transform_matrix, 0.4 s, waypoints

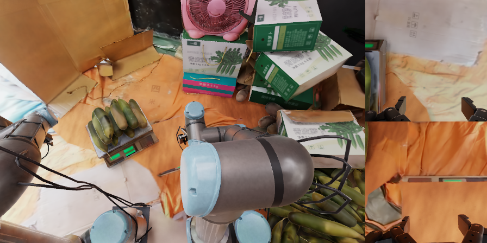R 398 -47 181, 0 0 -100, -35 94 0, 79. L 325 661 260, 0 0 -100, -52 86 -1, 87. Camera 26 -18 1126, 45 2 -89, 0 -100 -2
right matrix: -0.936 -0.352 0.001 0.398 -0.352 0.936 0.004 -0.047 -0.003 0.004 -1.000 0.181; gripper: 0.079
left matrix: -0.855 -0.518 0.004 0.325 -0.518 0.855 -0.004 0.661 -0.001 -0.005 -1.000 0.260; gripper: 0.087

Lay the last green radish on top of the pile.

right matrix: -0.964 -0.266 0.003 0.325 -0.266 0.964 0.004 -0.248 -0.004 0.003 -1.000 0.106
left matrix: -0.856 -0.518 0.004 0.325 -0.518 0.856 -0.003 0.661 -0.002 -0.005 -1.000 0.260
